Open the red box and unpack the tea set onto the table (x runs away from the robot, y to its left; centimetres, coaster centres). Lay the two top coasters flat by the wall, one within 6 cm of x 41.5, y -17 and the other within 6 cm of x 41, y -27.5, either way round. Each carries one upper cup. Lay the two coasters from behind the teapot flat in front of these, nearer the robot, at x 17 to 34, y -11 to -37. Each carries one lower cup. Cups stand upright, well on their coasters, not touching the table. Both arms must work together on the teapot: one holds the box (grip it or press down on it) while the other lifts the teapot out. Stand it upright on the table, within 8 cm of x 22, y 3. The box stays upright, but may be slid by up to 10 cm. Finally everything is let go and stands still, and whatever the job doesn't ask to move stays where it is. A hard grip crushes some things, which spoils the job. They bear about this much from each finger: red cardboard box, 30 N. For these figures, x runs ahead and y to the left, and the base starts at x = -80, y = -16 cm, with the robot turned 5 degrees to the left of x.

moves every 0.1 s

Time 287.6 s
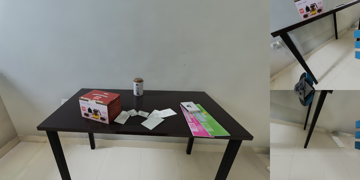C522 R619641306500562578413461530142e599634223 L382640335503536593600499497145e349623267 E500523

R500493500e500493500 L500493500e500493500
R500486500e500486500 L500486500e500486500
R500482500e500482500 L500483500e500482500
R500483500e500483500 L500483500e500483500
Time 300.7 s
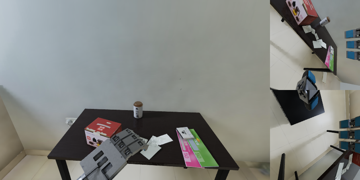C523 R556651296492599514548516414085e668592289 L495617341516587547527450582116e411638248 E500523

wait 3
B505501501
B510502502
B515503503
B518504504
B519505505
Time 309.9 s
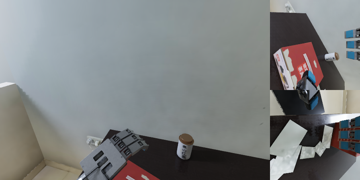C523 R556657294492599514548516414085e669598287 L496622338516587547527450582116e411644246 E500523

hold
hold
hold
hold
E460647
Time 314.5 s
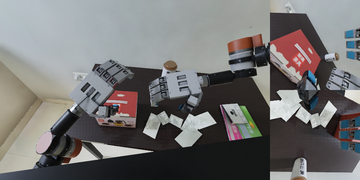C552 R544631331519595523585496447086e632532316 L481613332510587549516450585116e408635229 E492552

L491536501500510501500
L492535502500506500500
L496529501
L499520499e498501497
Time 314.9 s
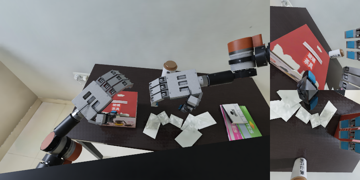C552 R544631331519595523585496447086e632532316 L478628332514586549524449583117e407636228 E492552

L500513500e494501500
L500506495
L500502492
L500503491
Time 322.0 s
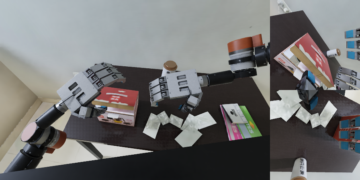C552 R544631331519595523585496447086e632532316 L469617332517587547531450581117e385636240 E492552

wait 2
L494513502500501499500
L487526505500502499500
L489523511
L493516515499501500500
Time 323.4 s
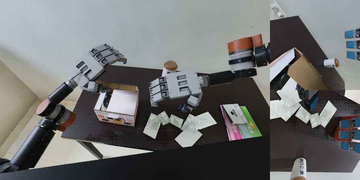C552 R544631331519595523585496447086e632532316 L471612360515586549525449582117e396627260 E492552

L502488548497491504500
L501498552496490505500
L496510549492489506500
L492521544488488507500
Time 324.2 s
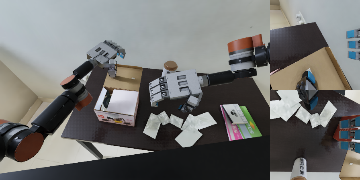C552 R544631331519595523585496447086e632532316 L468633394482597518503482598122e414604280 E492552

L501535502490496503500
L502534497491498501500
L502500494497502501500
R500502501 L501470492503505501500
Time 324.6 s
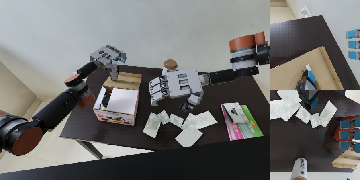C552 R543628331519595523585496448086e631529316 L468634391483598509502492600122e411596283 E492552

L498461492506506504496
R500497500 L497462491505506505500
R500497500 L496479497503504504500
L495495502503501503500
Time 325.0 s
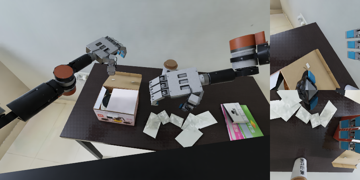C552 R543627331519595523585496448086e631529315 L468622389479597515509487599119e393589290 E492552

hold
hold
hold
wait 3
L493502481501512503500
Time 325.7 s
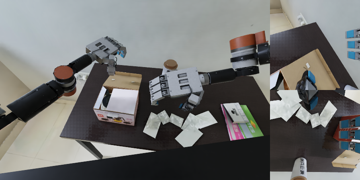C552 R543627331519595523585496448086e631529315 L468622386480596517513486598119e390590289 E492552

L486504463503523506500
L477507451504526508483
L474507442503528509483
L473506441503526509490
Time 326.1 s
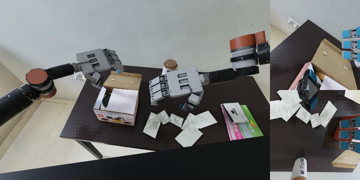C552 R543627331519595523585496448086e631529315 L458624363478592531553485583095e367593284 E492552

L474505441502523508488
L473506440502521508489
L472505440502520508492e464499480
L475504449500515507500
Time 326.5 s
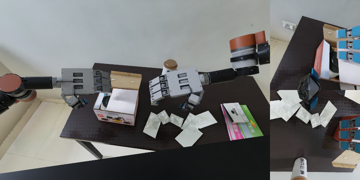C552 R543627331519595523585496448086e631529316 L447626337478589541579491561075e351592277 E492552

L480502458500511504500
L490502478500506502500
L497502496
L500500500
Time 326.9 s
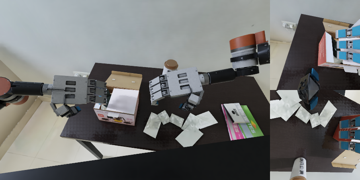C552 R543627331519595523585496448086e631529315 L443627329479588542583493555075e345591274 E492552

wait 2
L501508499
L501516499
L501518498
L501517498
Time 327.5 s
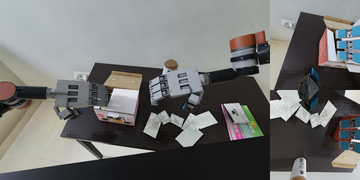C552 R543627331519595523585496448086e631529315 L443633328479588543583493555075e346594273 E492552

L497510500
L492503501
L493492502
L496483502
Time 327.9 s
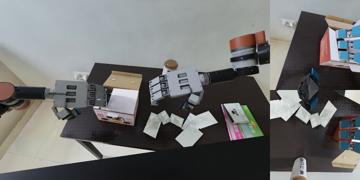C552 R543627331519595523585496448086e631529315 L441632329479588542583493555078e345594272 E492552

L493483502
L489486502
L486489503
L484492503
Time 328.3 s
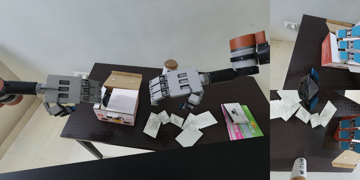C552 R543627331519595523585496448086e631529315 L436626329479588542583493555078e342590271 E492552

L484497503
L485500503
L487505503
L488509502e499509494
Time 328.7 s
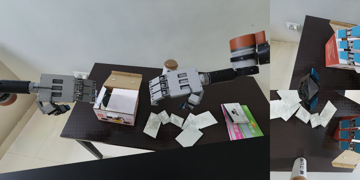C552 R543627331519595523585496448086e631529315 L430627331479588543583493555078e339590270 E492552

L496490500e499500499
L504470499
L503480501
L500496501
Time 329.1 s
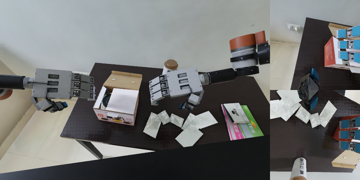C552 R543627331519595523585496448086e631529315 L430620331479588542583493555078e340588271 E492552

hold
hold
L515500502503508505500
L530501504505515510500
L532505505505515509506
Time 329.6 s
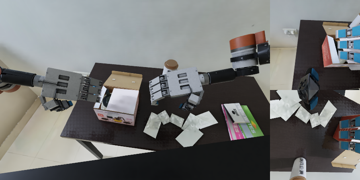C552 R543627331519595523585496448086e631529315 L436621331477585548589498545078e346586277 E492552

L529510505505514508506
L516506502502508504500e523505512
L504500500e508507502
hold
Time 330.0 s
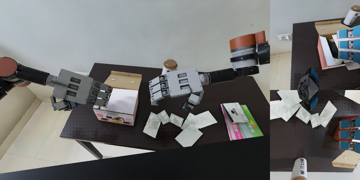C552 R543627331519595523585496448086e631529315 L443623332478581554594503533081e355586283 E492552

hold
hold
hold
hold
L499507499
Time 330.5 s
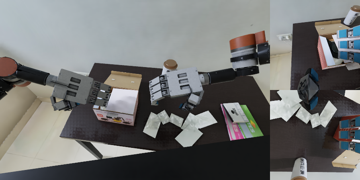C552 R543627331519595523585496448086e631529315 L443624332479581554594503533081e355586283 E492552

L499514499500499501500
L499515498
L499515498
L497511499e501512495
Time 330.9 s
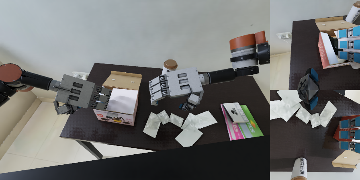C552 R543627331519595523585496448086e631529315 L443630332477581554594504534081e355589281 E492552

L494506500e500510495
L493503501
L493501501
L495495501
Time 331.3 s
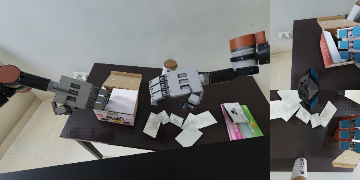C552 R543627331519595523585496448086e631529315 L440631332477581554594504534082e354592280 E492552

L496489501
L493487502
L490487502
L490491502
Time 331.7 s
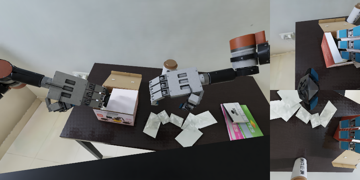C552 R543627331519595523585496448086e631529315 L437625333477581554594504534083e352589280 E492552

L491495502e499504498
L491496502e499505498
L491496502
L488499503
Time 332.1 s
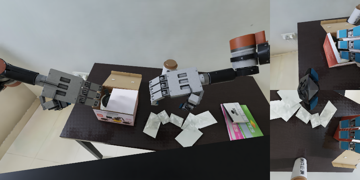C552 R543627331519595523585496448086e631529315 L433624333477581554594504534083e352589280 E492552

L485502503
L486507502
L489511502
L492490501
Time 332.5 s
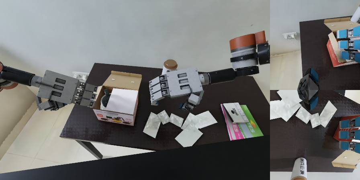C552 R543627331519595523585496448086e631529315 L427625334477581554594504534083e349589278 E492552

L493468501e499491505
L496479502e501497503
L500495502
hold
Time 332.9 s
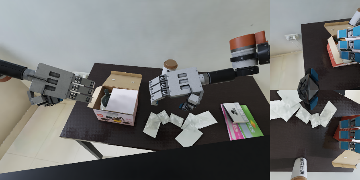C552 R543627331519595523585496448086e630529316 L426619335477581554594504534083e349588279 E492552

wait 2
R482498503503501501500 L488504505494496493500
R464497506507503502500 L477507510487493487500
R450498503507504502500 L474510512487491485500
R441499501506505501500 L475509513489490484500
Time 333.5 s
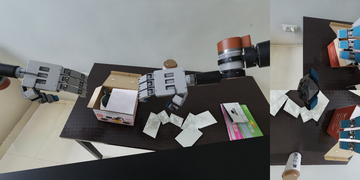C552 R526626334519593532582503443086e625537319 L416621339489592538589492544083e349591277 E492552

R439498496504504500500 L485506507494495491500
R439497491502504500500 L497502501
R440495489502505498494e477587510
R439493485499505498494
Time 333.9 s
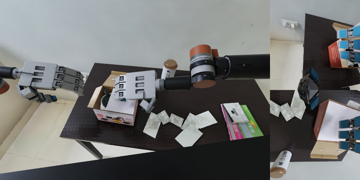C552 R499625331525590536578503438082e612561324 L414622340493593535588489547083e349592277 E492552

R441489483497505498500
R445490476496504495500
R452498486496503495500
R458507496496502496500
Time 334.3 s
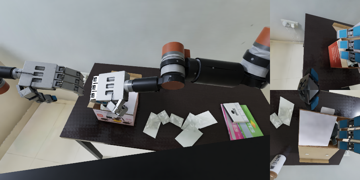C552 R477623326533590529574495433080e589568321 L414622340493593535588489547083e349592277 E492552

R478505499498501497500
R495501497
hold
hold
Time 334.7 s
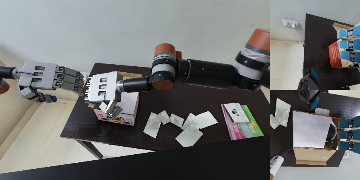C552 R474624326535589528573493432080e583568319 L414622340493593535588489547083e349592277 E492552

hold
R501507500
R502514500499501500500
R503516500
R503515500500501500500
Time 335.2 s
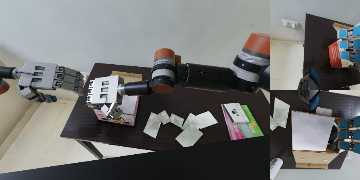C552 R474628326535590527573492432080e583571318 L414622340493593535588489547083e349592277 E492552

R504512500
R505508499
R506504499
R507501499e507509501
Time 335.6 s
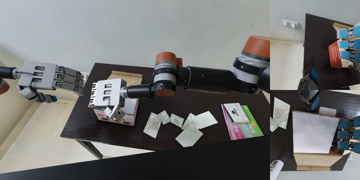C552 R477632326535590527572492431080e586573319 L414622340493593535588489547083e349592277 E492552

R505494499e506505501
R503488499
R504483500
R505480500
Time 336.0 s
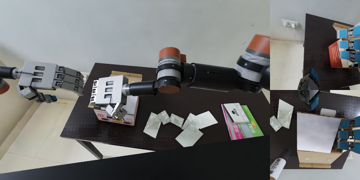C552 R479626325535590527572492431082e588571320 L414622340493593535588489547083e349592277 E492552

R508476500
R511474499
R514473498
R517472498
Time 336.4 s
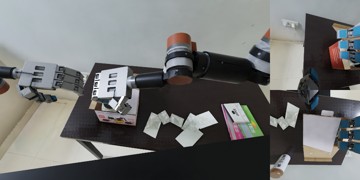C552 R484615324535590527572492432082e592565322 L414622340493593535588489547083e349592277 E492552

R510484500
R501497501
hold
hold
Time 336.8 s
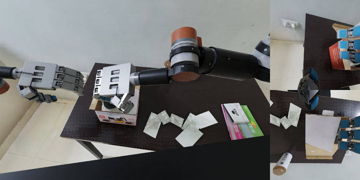C552 R486613324535590527572492431082e594563322 L414622340493593535588489547083e349592277 E492552

hold
R511487499
R522475497
R530475498499500501500
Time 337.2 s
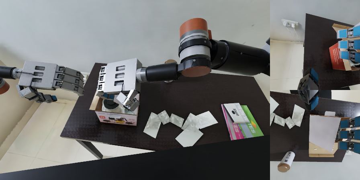C552 R492606322535590526573492432082e601559323 L414622340493593535588489547083e349592277 E492552

R537479498498499502500
R544492500497495503509
R548503503495493504509e563503498
R551513504494494504515e565513492
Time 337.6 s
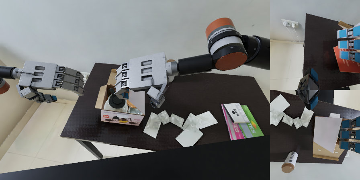C552 R511603322527593525579493439092e623559323 L414622340493593535588489547083e349592277 E492552

R552517504496494505512
R550522502496495506514
R547526502497496506511
R541535500499498507505
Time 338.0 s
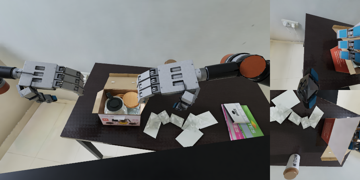C552 R532613323516595526585500447107e647578312 L414622340493593535588489547083e349592277 E492552

R535542498500501507500
R527547494500504506496e530540458
R520549493500506505500e522538458
R512548493500506504494
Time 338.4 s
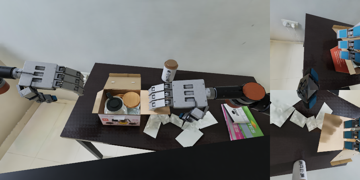C552 R543633323509595530581511443103e659597294 L414622340493593535588489547083e349592277 E492552

R505545495500506504500
R497540500499505503500
R491535506498504502500
R489532508499503501500
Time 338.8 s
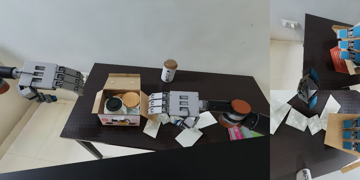C552 R541650324507595529577514437099e655612283 L414622340493593535588489547083e349592277 E492552

R488532508499502501500
R482497507499502501492
R500500500500500500493
R500500500500500500500
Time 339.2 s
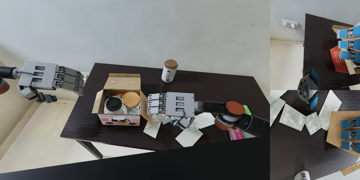C552 R538652326507596529576514436091e652615282 L414622340493593535588489547083e349592277 E492552

R493499502
R497497501
R500500500
hold
R506489500500500500493
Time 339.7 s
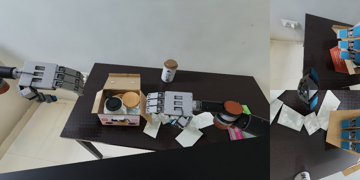C552 R538651326507596528575513435089e651614284 L414622340493593535588489547083e349592277 E492552

R512478500500500500493
R502468504498501501500
R489461506495502503500
R473456509491505505514
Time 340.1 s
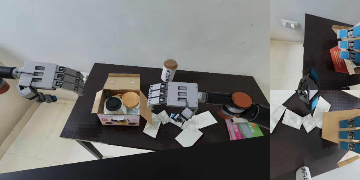C552 R537638327505597522573511433083e654606291 L414622340493593535588489547083e349592277 E492552

R461454511487507506514
R456462507488508504520
R454472503489509502516
R458484500494510500521
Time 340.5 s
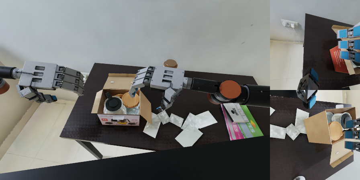C552 R516622330499600498560499420112e639584314 L414622340493593535588489547083e349592277 E492552

R462493499497512498516
R467500501502514499520
R469503504507516500515
R472506510511518502510e442511503
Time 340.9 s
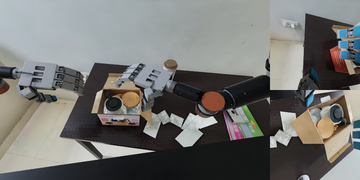C552 R503622334499600505537505407136e617575323 L414622340493593535588489547083e349592277 E492552

R474506516516519505505e442526495
R480514512514514505500
R486523506510509504500
R493515503505505502500
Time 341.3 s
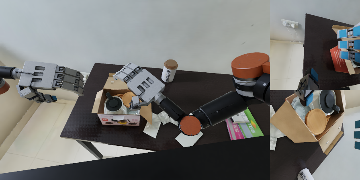C552 R495628340496597525517525405140e600587319 L414622340493593535588489547083e349592277 E492552

R498504498
hold
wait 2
R499508504
R498515507
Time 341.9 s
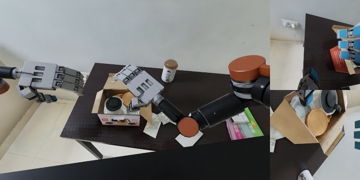C552 R495629340496597525517525405140e599588318 L414622340493593535588489547083e349592277 E492552

R499517507
R499517507
R499517507
R499517507
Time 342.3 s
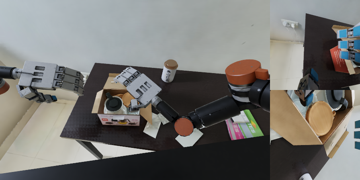C552 R494638344496597525517525405140e599592317 L414622340493593535588489547083e349592277 E492552

R499511507501500500500e502511495
R499506506503499500500e503510495
R500497504504500501500
R500487502505500501500
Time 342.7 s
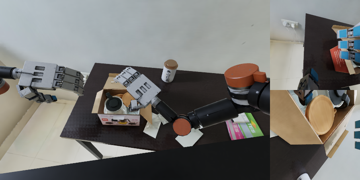C552 R494638346495595529517530406141e599594316 L414622340493593535588489547083e349592277 E492552

R499484501505500501500
R499485501506500501500
R499485501507500501488
R500485502507500501488
